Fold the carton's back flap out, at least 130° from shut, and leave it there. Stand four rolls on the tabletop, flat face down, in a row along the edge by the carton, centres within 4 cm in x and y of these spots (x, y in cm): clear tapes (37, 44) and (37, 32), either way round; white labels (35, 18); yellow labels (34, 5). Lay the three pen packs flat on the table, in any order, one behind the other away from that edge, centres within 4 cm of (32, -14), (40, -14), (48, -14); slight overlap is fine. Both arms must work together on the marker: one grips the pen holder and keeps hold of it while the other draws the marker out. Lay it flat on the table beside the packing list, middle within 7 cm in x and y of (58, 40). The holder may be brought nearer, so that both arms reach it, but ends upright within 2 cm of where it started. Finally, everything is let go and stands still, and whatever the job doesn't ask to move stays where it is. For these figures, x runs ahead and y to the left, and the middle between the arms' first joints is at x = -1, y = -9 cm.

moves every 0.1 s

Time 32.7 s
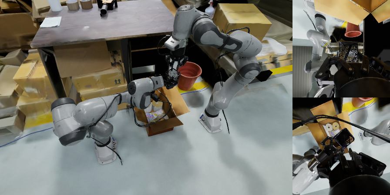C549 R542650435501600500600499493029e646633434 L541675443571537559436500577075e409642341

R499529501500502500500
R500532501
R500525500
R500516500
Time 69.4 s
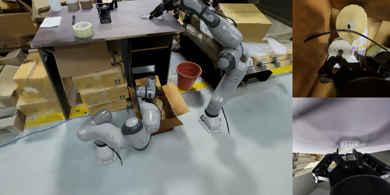C549 R504606530418556510488500401058e630635453 L502777462494600498543501410054e484689347

L500507501
L501507501
L502507500
L501508500
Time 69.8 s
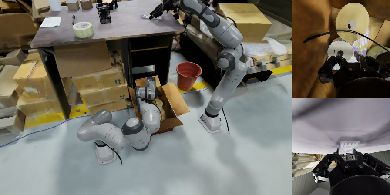C549 R504606530418556510488500401058e630635453 L502779462494600498543501410054e485690347

L500508501
L500508501
L500507500
L500508500
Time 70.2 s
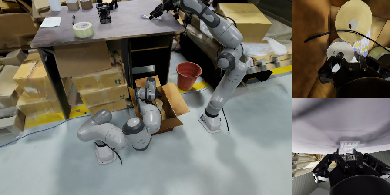C549 R504606530418556510488500401058e630635453 L502782462494600498543501410054e485691348

L500508500
L500508501
L500505501499500500460
L500502500499500500460
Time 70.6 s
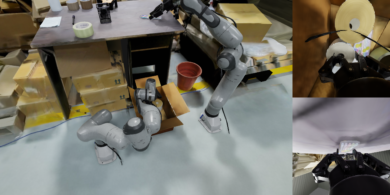C549 R504606530418556510488500401058e630635453 L502784462494600498543501410049e486692348

L500501500499499500460
L500501498499500500460
L500501498499500500460
L500501498499500500460
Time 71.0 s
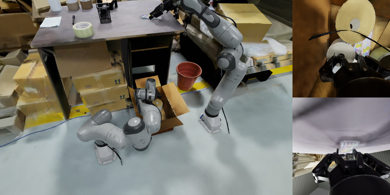C549 R504606530418556510488500401058e630635453 L502784462494600498543500410047e486692348

L500501498
L500501498
L500501498
L500501498
R507492499 L500491499
R513484498 L500481499
R529479485500499499500 L500460501
R538480473499499498500 L500445504
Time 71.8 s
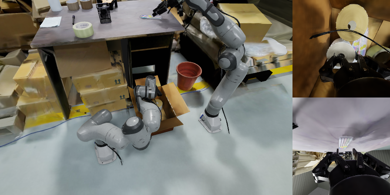C549 R512599526418556509489500401058e634634451 L502774462494600496543499410047e484689348

R546487459499499496500 L502437500
R546494454500499495500 L503437498
R545498452500499495500 L505434495501501500490
R546497453499499495500 L507431493501502500490
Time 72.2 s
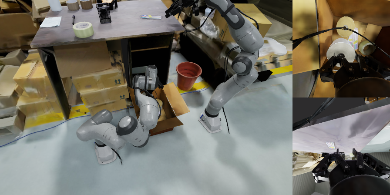C549 R532595506421561507492500400058e649634438 L503748460494600496541499409047e480680346

R547497453499499495500 L504429491502502500490
R546496454500499496500 L501429489502502500490
R546497454500499496500 L493432485504503499490
R547497453499499495500 L488433482505504499490
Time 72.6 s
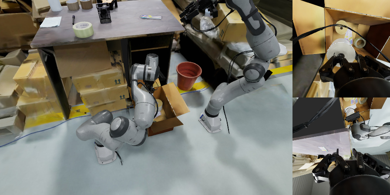C549 R552593485425566504494500400058e662637427 L502720454494600500538502407047e474674342

R542506452500498492500 L479437478506505499490
R538515451502497491500 L475440475507505498490
R518537460504496488500 L470442476509505498490
R504554469505495486500 L468444474509505498490
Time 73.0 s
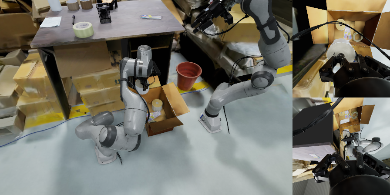C549 R564604465436577503501504400058e671642419 L491696443497600509531510405046e464672332

R485564482505494486500 L467445474509506498490
R481562489505494487500 L467444477509506498490
R480562491506494487500 L466443480510506499490
R480561490506494487500 L468442481510507499490
